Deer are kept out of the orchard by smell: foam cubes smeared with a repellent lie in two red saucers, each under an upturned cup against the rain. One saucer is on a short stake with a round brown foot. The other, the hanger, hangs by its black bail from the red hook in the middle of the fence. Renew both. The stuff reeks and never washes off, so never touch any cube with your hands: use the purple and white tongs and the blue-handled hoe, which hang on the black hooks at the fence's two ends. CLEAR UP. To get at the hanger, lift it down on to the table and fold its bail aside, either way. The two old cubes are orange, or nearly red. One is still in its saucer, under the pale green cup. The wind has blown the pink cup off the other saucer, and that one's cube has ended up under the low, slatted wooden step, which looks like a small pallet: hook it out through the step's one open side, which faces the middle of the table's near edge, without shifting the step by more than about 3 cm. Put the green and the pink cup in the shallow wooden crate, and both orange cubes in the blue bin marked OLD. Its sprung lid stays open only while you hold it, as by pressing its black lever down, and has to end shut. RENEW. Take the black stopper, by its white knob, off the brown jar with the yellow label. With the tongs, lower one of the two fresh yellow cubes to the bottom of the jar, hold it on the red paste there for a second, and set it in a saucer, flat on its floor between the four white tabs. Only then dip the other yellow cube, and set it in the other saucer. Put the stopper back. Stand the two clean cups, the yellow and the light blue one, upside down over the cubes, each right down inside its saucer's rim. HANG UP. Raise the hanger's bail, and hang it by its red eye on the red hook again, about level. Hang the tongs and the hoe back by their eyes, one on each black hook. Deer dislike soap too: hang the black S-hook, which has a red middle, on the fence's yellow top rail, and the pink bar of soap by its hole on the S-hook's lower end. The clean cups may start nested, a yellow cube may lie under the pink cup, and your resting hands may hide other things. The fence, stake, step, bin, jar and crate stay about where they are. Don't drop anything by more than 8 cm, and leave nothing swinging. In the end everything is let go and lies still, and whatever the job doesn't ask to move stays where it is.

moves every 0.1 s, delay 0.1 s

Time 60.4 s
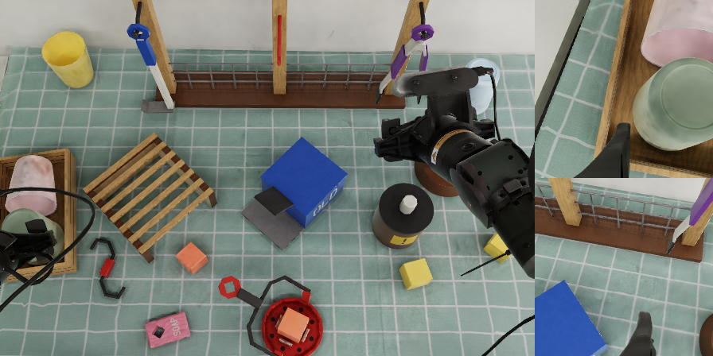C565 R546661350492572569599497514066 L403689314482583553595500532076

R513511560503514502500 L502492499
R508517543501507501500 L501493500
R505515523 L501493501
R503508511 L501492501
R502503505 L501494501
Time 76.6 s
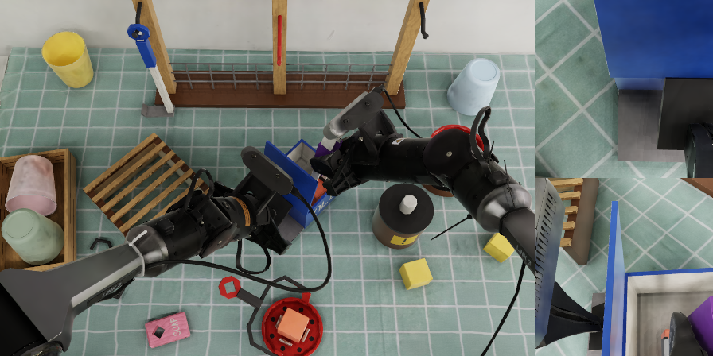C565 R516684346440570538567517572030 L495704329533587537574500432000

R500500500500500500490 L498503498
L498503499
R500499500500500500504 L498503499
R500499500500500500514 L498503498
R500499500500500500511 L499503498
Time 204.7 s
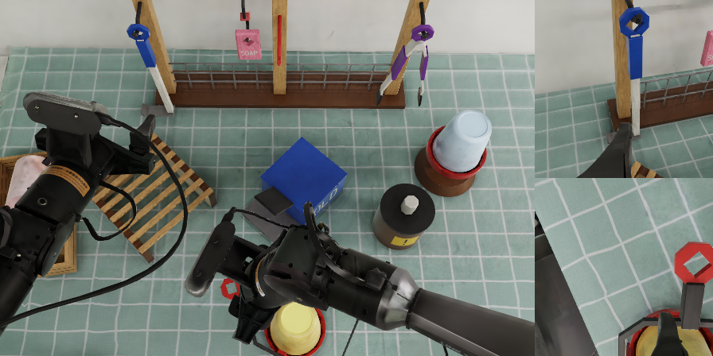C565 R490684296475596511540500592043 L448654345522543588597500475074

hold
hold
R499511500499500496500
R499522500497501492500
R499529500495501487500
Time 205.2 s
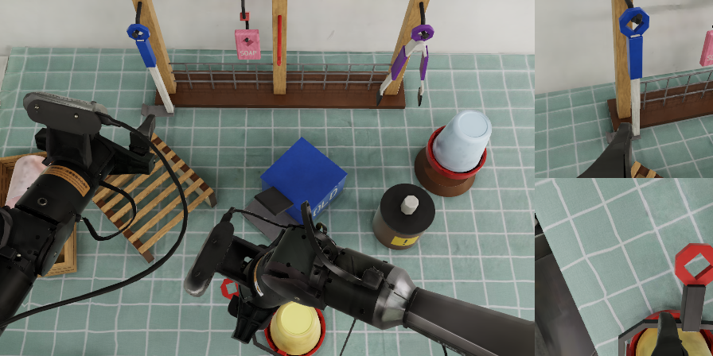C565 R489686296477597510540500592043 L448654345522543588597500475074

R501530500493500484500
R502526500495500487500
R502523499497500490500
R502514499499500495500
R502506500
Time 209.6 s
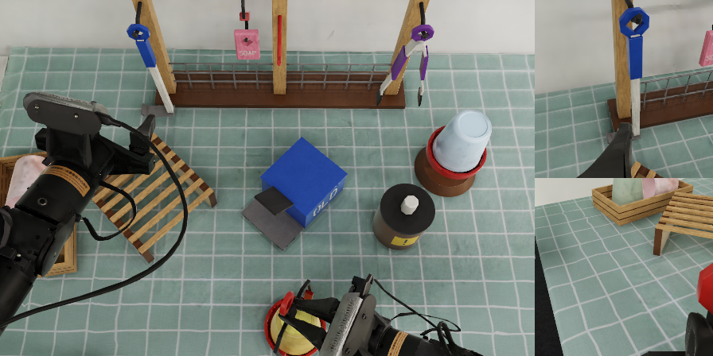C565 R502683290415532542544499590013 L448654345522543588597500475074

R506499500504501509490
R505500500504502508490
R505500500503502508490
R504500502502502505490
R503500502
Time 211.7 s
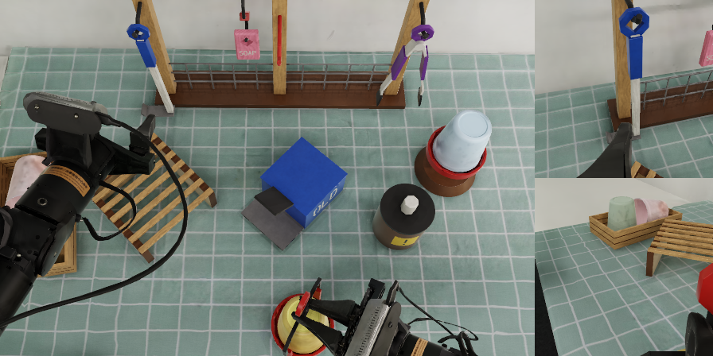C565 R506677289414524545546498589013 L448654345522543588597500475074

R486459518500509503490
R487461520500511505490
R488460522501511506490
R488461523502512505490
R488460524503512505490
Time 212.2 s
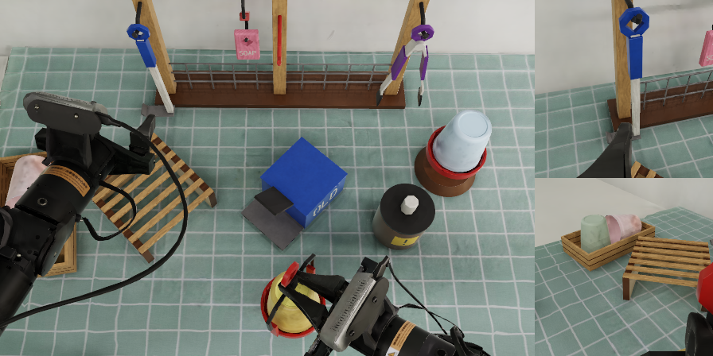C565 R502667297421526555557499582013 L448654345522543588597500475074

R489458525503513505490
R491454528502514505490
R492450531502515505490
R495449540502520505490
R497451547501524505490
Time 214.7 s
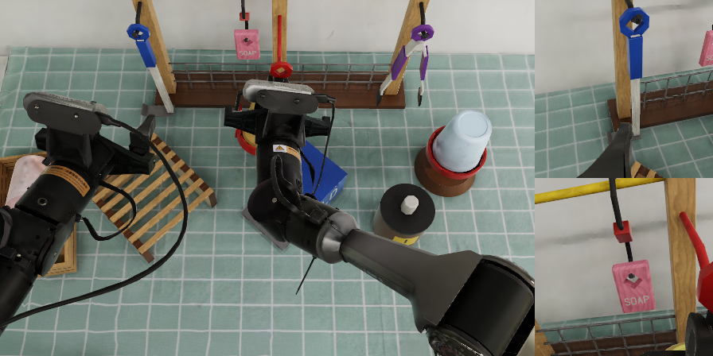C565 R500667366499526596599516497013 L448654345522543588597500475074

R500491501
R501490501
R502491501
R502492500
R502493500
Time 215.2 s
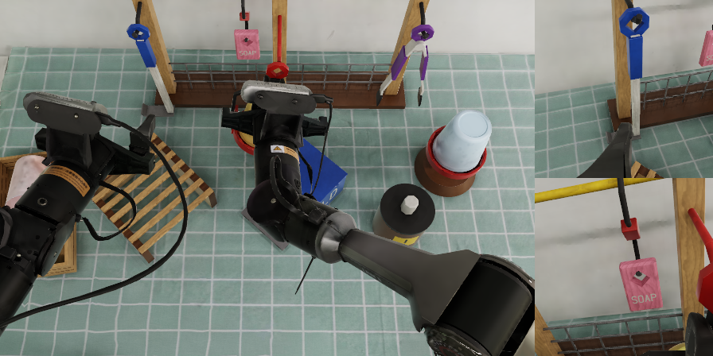C565 R499668366497526597599517499013 L448654345522543588597500475074

R502494500
R502494500
R502495500
R502497500
R501498500
hold
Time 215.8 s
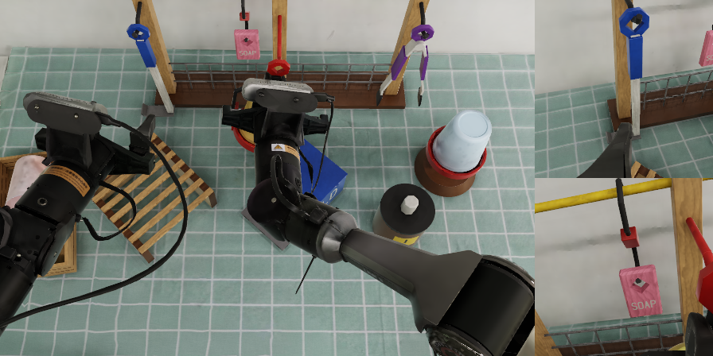C565 R499666366497524597598517498013 L448654345522543588597500475074

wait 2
R500503504
R500505507501501501490
R500507510
R500510512
R499514513
R500515515
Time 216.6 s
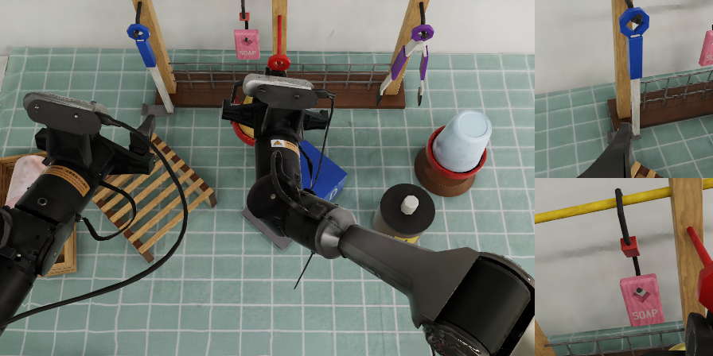C565 R499665368498522597598519498013 L448654345522543588597500475074

R501516517499501498490
R501521519498500497490
R502523516498500492490
R504521512498500488490
R503513507499500486490
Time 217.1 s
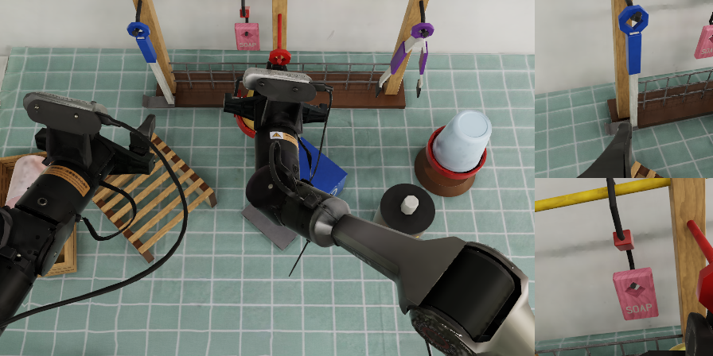C565 R500669373500522597599515497013 L448654345522543588597500475074

R503506504500500486490
R502506502499500490490
R501508501499500493490
R501508501498500497490
R501508501
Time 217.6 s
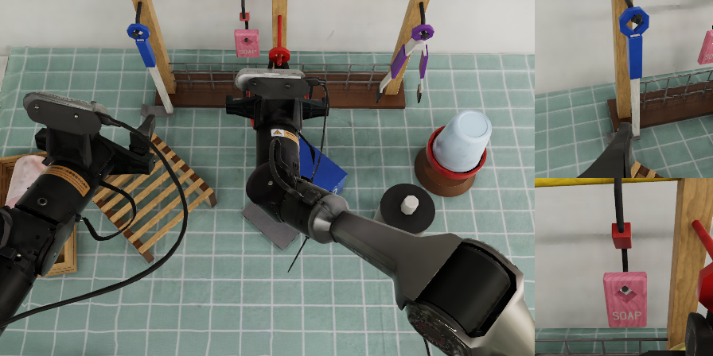C565 R501669374501522598600503498013 L448654345522543588597500475074

R500509501
R500508501
R500508501
R500507501
R500504501
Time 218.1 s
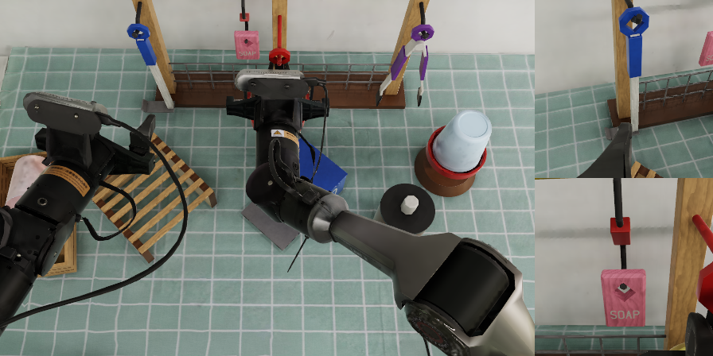C565 R501670374502523597600501498013 L448654345522543588597500475074

hold
hold
hold
hold
hold
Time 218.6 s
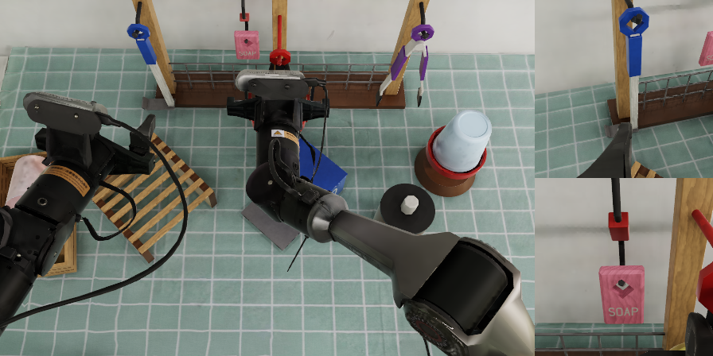C565 R501671374502523597600501497013 L448654345522543588597500475074

hold
hold
hold
hold
hold
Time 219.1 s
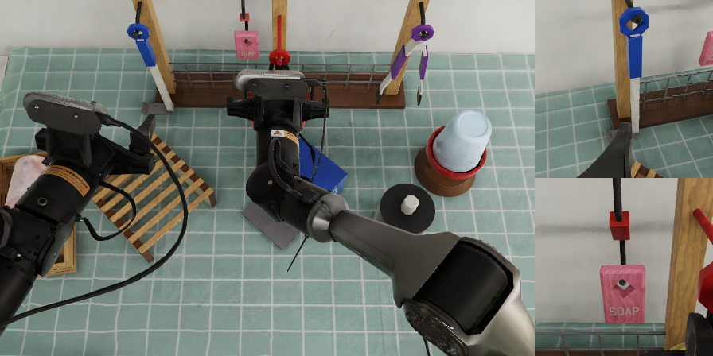C565 R501671374502523597600501498013 L448654345522543588597500475074

hold
hold
hold
hold
hold
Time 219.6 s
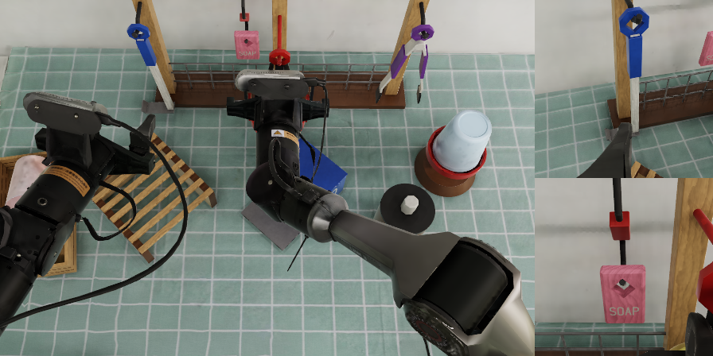C565 R501671374502523597600501498013 L448654345522543588597500475074

hold
hold
hold
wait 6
R500500500500500500540
R500500500500500500540
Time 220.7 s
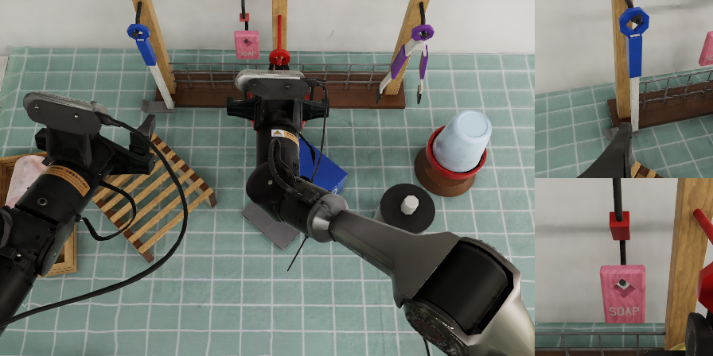C565 R501671375502523597600501498017 L448654345522543588597500475074

R500501499500500499539
R501503499500500499519
R501503499500500499505
R501503499
R501503499
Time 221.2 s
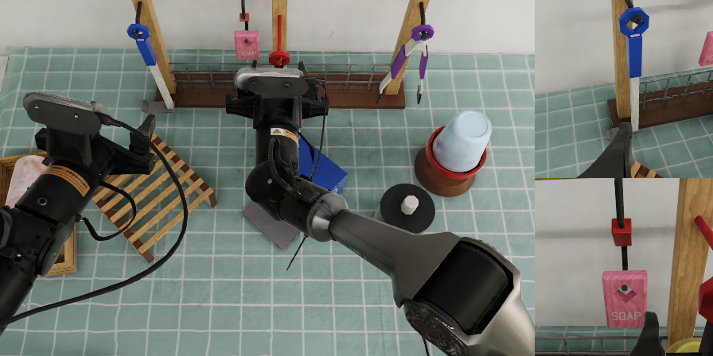C565 R501670375502523597600502498059 L448654345522543588597500475074

R501504499
R501503499
R500502499
R500500491
R500498483
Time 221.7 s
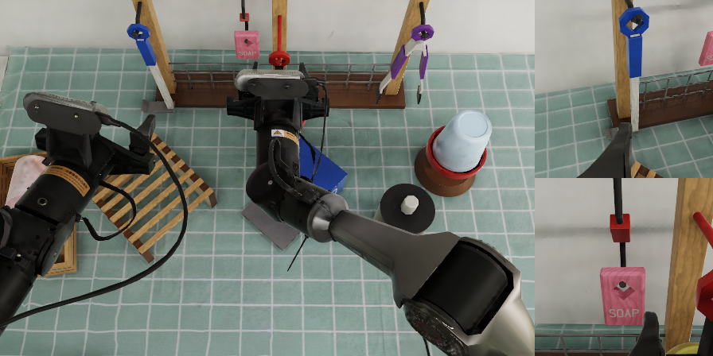C565 R501671374502523597600501497059 L448654345522543588597500475074

R499493466
R498488451
R507485450501494502500
R517485455502489503500
R530484465504483503500
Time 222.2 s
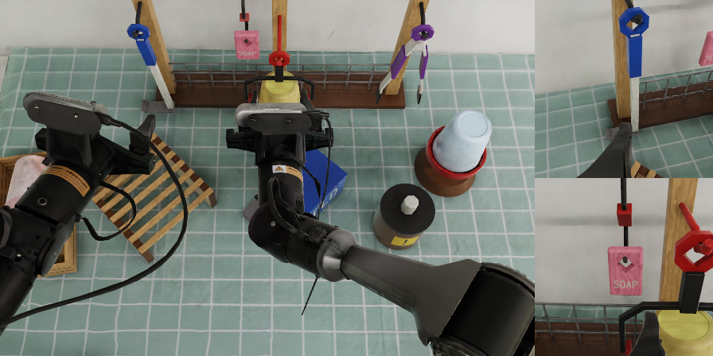C565 R502667359499522598600499501059 L448654345522543588597500475074

R534484471506478503500
R536484475505477501500
R536485476504478500500
R537485475503481498500
R539486475501484497500
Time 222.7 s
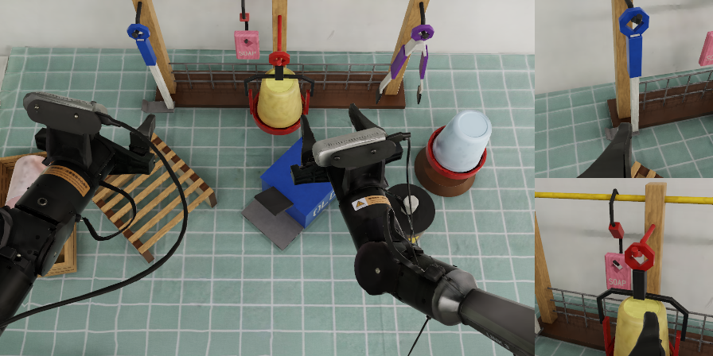C565 R519660348472514595596500528059 L448654345522543588597500475074

R545486472496490496500
R551486470492495494500
R552487470487501494500
R551491472484506494500
R547493474482508494500
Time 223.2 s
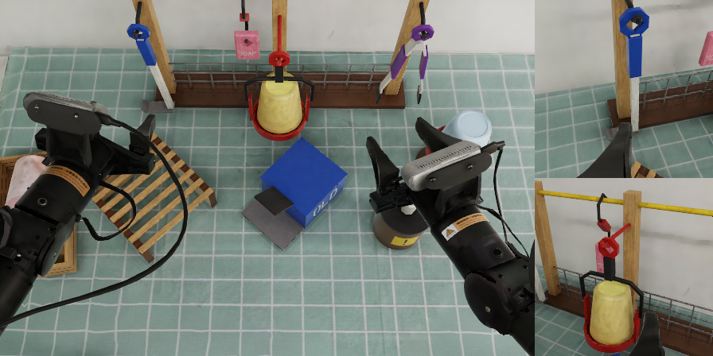C565 R539652336464522591593498537059 L448654345522543588597500475074

R544490476483509495500
R534490480486507496500
R525492484489506497500
R513495490494503498500
R505496495497501500500
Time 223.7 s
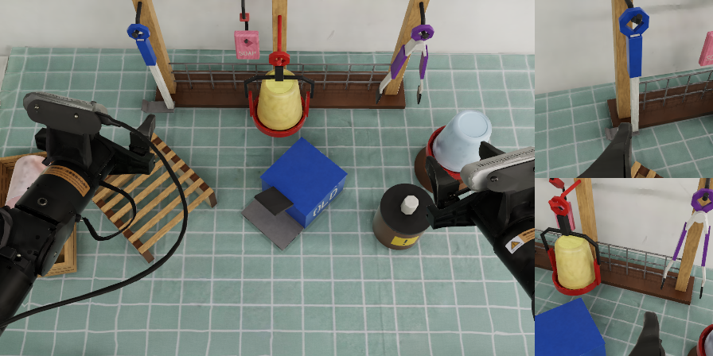C565 R554649327476541588596498527059 L448654345522543588597500475074

R502496499
R500495500
R499494500
R498494500
R499495500
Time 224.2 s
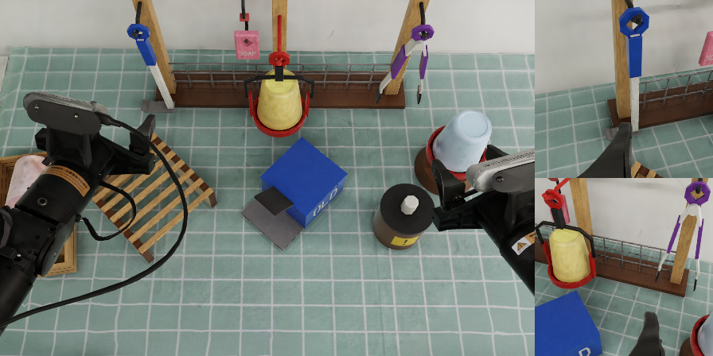C565 R555649327477543587596497526059 L448654345522543588597500475074

R499498500
hold
hold
hold
hold
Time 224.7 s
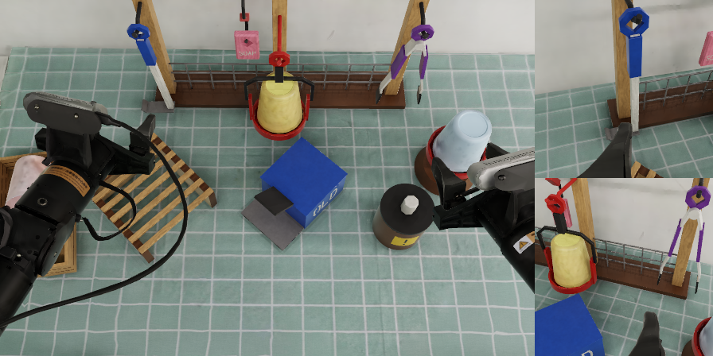C565 R555648327477543588596498526059 L448654345522543588597500475074

hold
hold
hold
hold
hold
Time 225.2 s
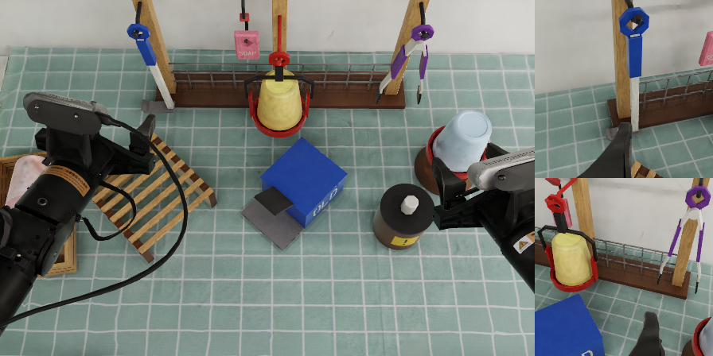C565 R555648327477543588596498526059 L448654345522543588597500475074

hold
hold
hold
hold
hold
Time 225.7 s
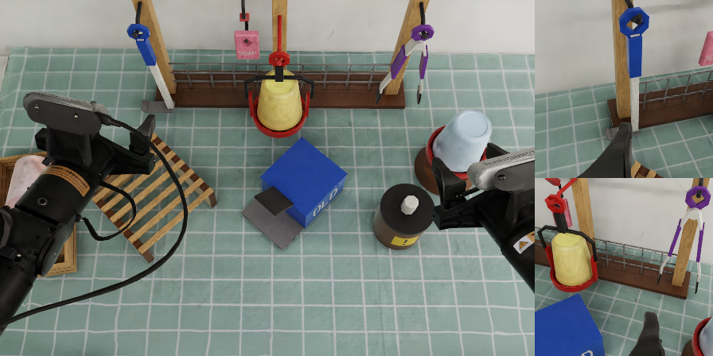C565 R555648327477543588596498526059 L448654345522543588597500475074

hold
hold
hold
hold
hold
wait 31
done
